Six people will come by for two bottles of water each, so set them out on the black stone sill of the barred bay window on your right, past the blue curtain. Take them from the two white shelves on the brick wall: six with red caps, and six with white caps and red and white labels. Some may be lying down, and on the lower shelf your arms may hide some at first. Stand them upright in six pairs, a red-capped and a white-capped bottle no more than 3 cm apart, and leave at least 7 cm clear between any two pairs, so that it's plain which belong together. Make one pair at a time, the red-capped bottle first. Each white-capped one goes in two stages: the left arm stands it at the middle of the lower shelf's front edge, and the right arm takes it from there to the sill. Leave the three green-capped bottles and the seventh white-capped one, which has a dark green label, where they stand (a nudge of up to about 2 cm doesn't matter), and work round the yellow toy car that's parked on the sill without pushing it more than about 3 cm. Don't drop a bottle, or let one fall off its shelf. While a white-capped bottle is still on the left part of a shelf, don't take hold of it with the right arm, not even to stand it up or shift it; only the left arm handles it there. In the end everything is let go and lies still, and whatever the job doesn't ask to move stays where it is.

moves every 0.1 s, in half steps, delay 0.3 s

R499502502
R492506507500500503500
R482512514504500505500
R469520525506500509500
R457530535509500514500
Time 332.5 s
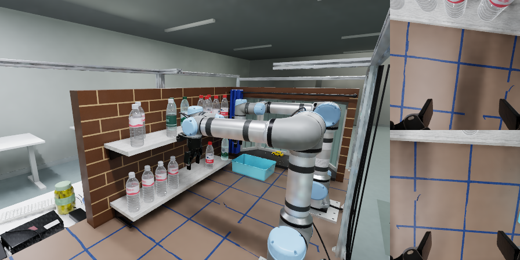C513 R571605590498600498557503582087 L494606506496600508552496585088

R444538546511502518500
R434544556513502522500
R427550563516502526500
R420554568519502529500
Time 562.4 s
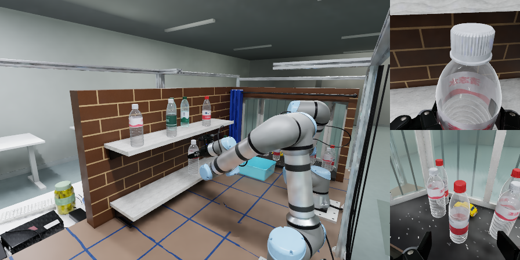C513 R688624688521542588597500477087 L490607557438542566573500569065

L494616640500508500490
L497598612500506500490
L501570577
L500544547
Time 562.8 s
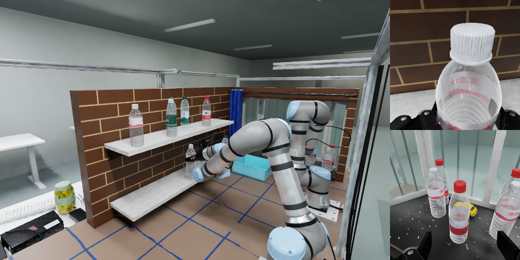C513 R688624688521542588597500477087 L487622580441542569576500565065

L501524526
L501512513
L501506506
L500504503
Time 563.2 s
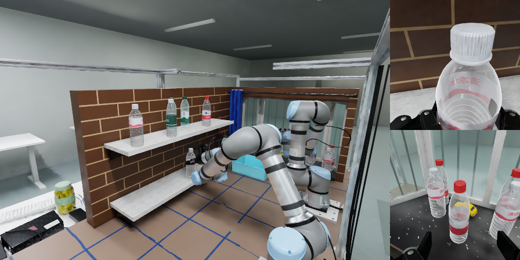C513 R688624688521542588597500477087 L486630588442542570577500564065

hold
hold
hold
hold
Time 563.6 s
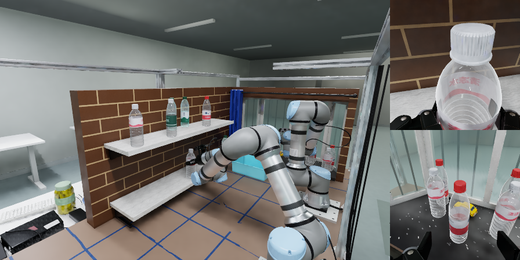C513 R688624688521542588597500477087 L487631589442542570577500564065

hold
L500504500
L502510501
L502512501
L502514501
L500512500
L500508500
L500506500500500500523
L501504498500500500523
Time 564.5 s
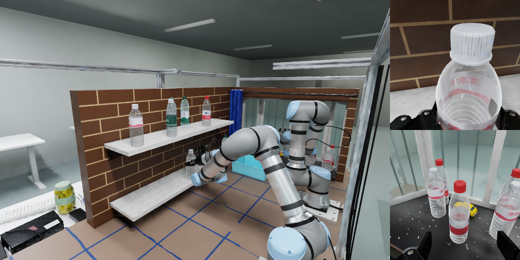C513 R688624688521542588597500477087 L487632590442542570577500564065

L501502498500500500523
L501502498500500500523
L525478469500500500522
L549454439498500499507
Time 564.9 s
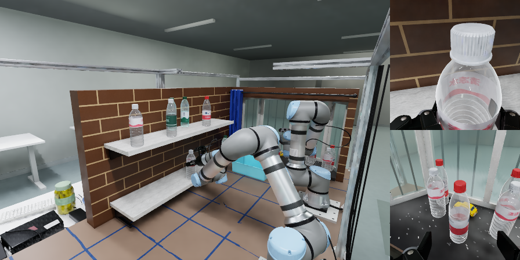C513 R688624688521542588597500477087 L487632590442542570577500564066

L571426413
L587408395
L570426415
L549448439
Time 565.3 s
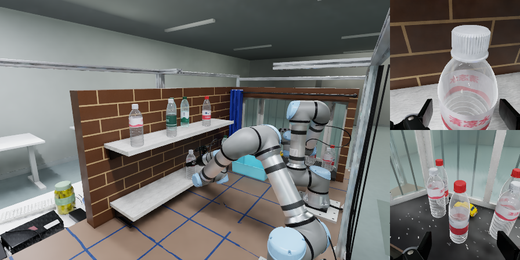C513 R688624688521542588597500477087 L490630585442542570577500564088

L529470464
L516486482
L506494492
hold
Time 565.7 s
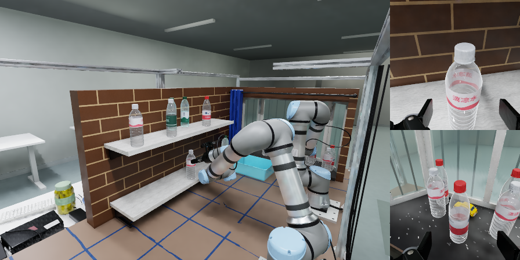C513 R688624688521542588597500477087 L498621576442542570577500564088

L496502505
L494504508
L494504508
L494504508
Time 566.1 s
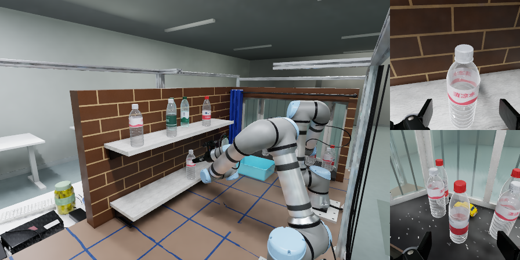C513 R688624688521542588597500477087 L500620574442542570577500564088

L496506505
L498504503
hold
hold
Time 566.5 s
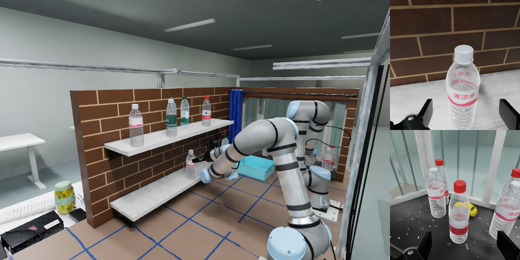C513 R688624688521542588597500477087 L499620575442542570577500564088

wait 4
L486486485
L450450453500498500500
L402400404498494499500
L358352345498490499500
L378370361498490499500
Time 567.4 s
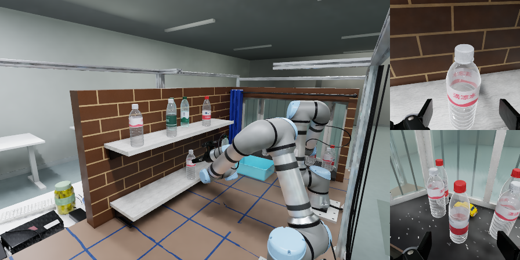C513 R688624688521542588597500477087 L498619574442542570577500564088

L369348320498488499500
L377340291498486499500
L406372327498488499500
L419370312498488499500
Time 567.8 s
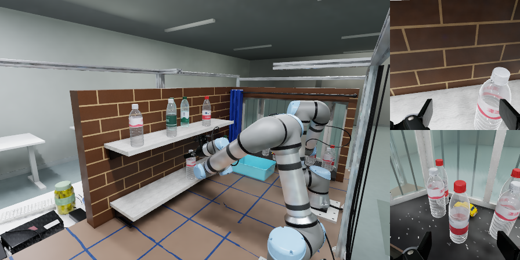C513 R688624688521542588597500477087 L483604558440543567574500567088

L441384323498488499500
L458406348498490499500
L474434390500494500500
L488460432
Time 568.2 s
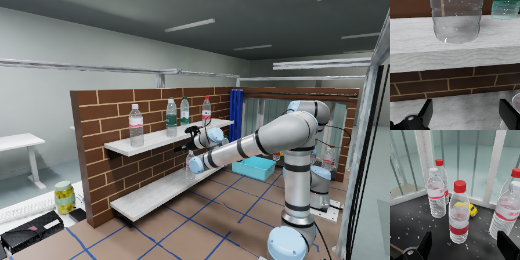C513 R688624688521542588597500477087 L471587536436544564571500571088

L494480464
L497490483
L499496492
hold
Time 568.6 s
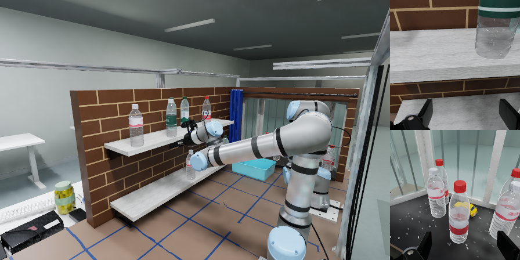C513 R688624688521542588597500477087 L468579523435544562569500573088

hold
hold
hold
L480484493500498500500
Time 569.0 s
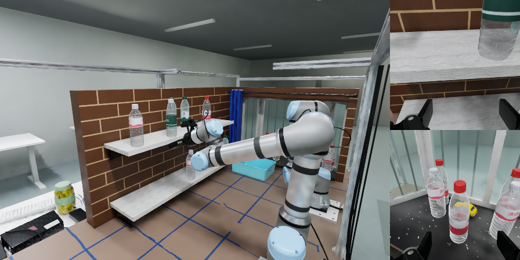C513 R688624688521542588597500477087 L467579522435543562569500573088

L432438468500494500500
L371374426500488500500
L323308376502484501500
L349330387502486501500
L346304358502484501500
L396356392502488501500
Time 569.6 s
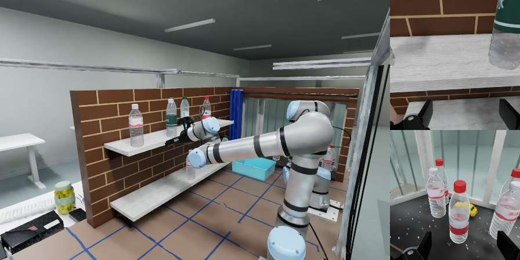C513 R688624688521542588597500477087 L460572518433544560567500574088

L403348379502488501500
L424370395502490501500
L446402421500492503500
L467434446
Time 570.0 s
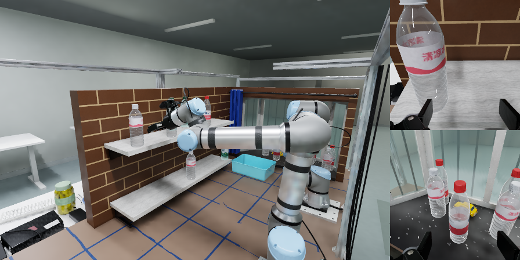C513 R688624688521542588597500477087 L441549501429543556562500579088

L484462471
L492480487
L496488495
L497494498
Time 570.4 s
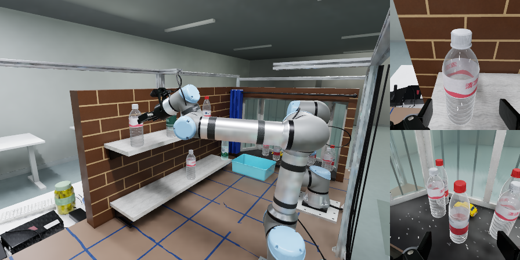C513 R688624688521542588597500477087 L434538492427543554559500580088

L498496499
hold
hold
hold
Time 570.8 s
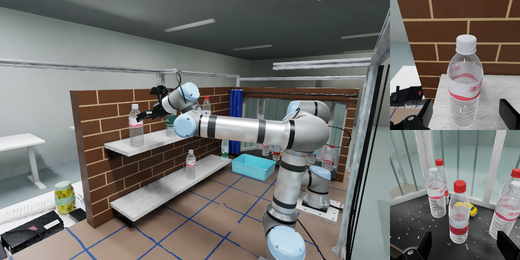C513 R688624688521542588597500477087 L434537491427542553559500581088

R490498503500498500500
R461498509500492500500
R413498518500480500500
R352498526500468500500
R288500526498454499500
R224500519498442499500
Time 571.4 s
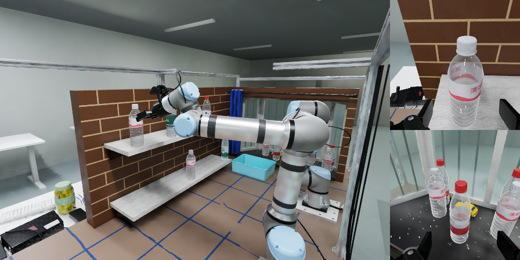C513 R685623689519542589598500479087 L434537491427542553559500581088

R270500510498452499500
R227500494498444499500
R295500489500458500500
R239502468500446500500
